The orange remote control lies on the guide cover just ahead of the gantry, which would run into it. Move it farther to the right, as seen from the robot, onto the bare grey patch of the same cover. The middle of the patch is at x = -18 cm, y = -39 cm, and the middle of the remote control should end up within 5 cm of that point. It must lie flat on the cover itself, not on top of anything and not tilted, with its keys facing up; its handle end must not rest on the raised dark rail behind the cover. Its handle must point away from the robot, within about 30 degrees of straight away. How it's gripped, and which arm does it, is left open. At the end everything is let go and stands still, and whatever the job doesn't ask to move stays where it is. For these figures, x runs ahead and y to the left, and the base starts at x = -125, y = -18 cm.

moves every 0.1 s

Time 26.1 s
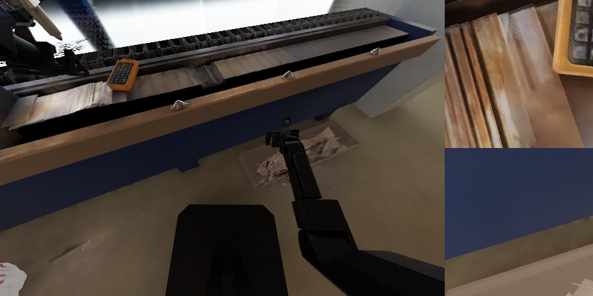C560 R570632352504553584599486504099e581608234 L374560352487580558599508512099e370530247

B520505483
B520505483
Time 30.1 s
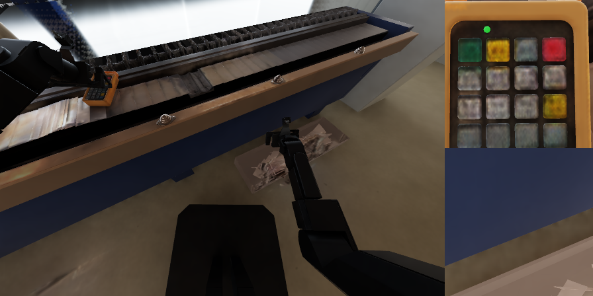C560 R571633345506553584599486502099e579609228 L379577359487580558599510507099e372537254

L496507508
L496503504
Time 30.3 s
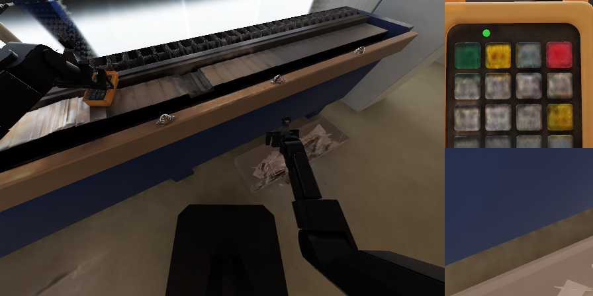C560 R571633345506553584599486502099e579609228 L378579360487581558599510508099e373538255

L498502504
L498502505
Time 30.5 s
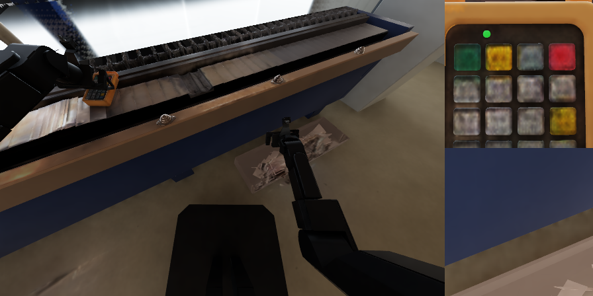C560 R571633345506553584599486502099e579609228 L378579361487581558599511508099e373539256

L498504506
L499504506
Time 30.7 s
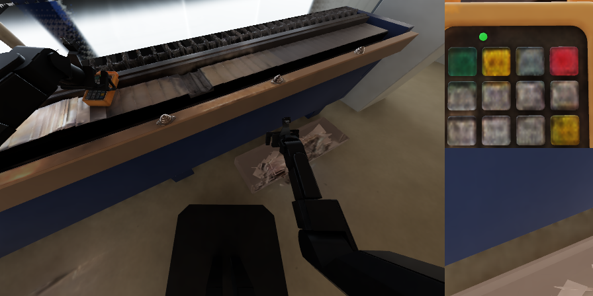C560 R571633345506553584599486502099e579609228 L378581362487581558599510508099e374539257

L498503505
L498500504
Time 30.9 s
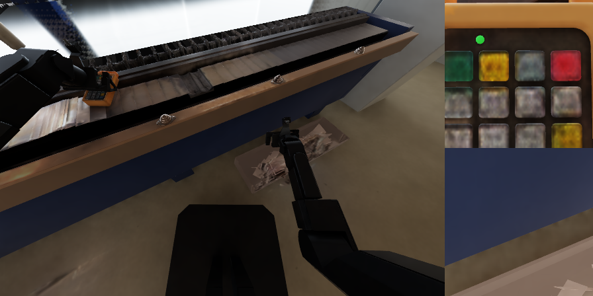C560 R571633345506553584599486502099e579609228 L378582362487581558599510508099e374540257

L498498503501499500460
L498496502501500500460
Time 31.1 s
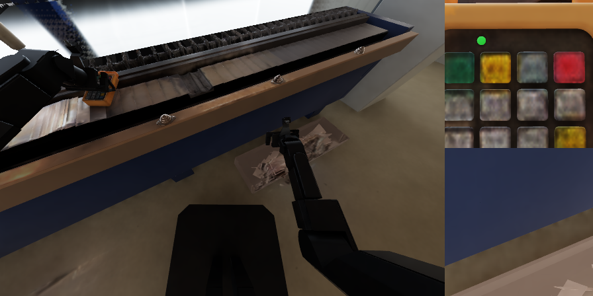C560 R571633346506553584599486502099e579609228 L378582363487581558599510508083e374540258

L499496502501500500460
L498496501501499500460
